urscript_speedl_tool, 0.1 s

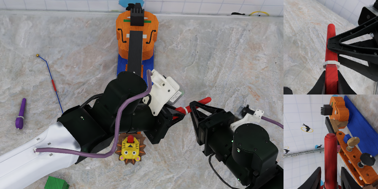R 135 625 293, -45 31 84, 13 95 -28, 25. L 96 630 280, 82 50 28, 46 -31 -83, 11. Camera 841, 2 88 47, 100 -2 0

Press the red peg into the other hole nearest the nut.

speedl(in_tool([-0.010, 0.034, -0.128, -0.14, -0.10, -0.23]), a=5) # right
rq_move(188) # right
speedl(in_tool([-0.016, -0.015, -0.021, -0.10, -0.01, 0.14]), a=5) # left
rq_move(255) # left
